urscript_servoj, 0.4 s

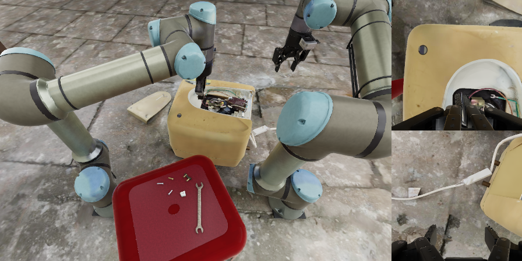R joints 76 -97 86 -79 -90 -23, 451 -377 399, -1 0 -100, -17 99 0, 70. L joints 22 -89 82 -84 -91 32, 308 -10 370, 0 0 -100, 99 -16 0, 5. Camera -271 1 888, 61 1 -79, 1 -100 -1
servoj([1.3265, -1.6977, 1.4925, -1.3728, -1.5763, -0.4039]) # right
rq_move(50) # right
servoj([0.3879, -1.5558, 1.4379, -1.4606, -1.5847, 0.5655]) # left
rq_move(242) # left

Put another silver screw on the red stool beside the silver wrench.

rq_move(51) # right
servoj([-0.0671, -1.6842, 1.5688, -1.4647, -1.5846, 0.4380]) # left
rq_move(254) # left
